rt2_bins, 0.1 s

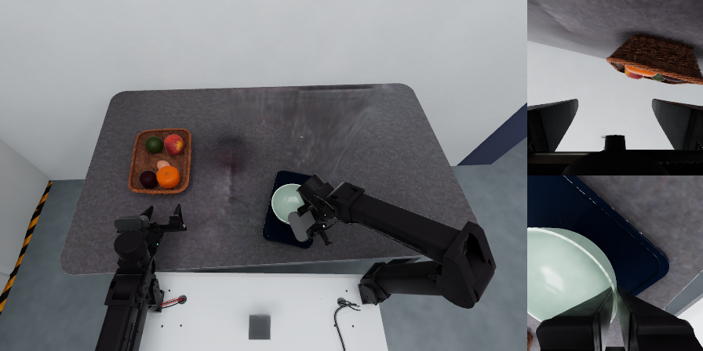R 198 -132 83, 17 22 -96, -89 -38 -25, 4. L 236 281 124, 95 -14 -28, 7 97 -24, 88. Camera -113 14 874, 52 -3 -85, -4 -100 1

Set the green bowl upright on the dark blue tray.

0 128 128 123 128 128 128 255 128 128 128 128 128 128 0
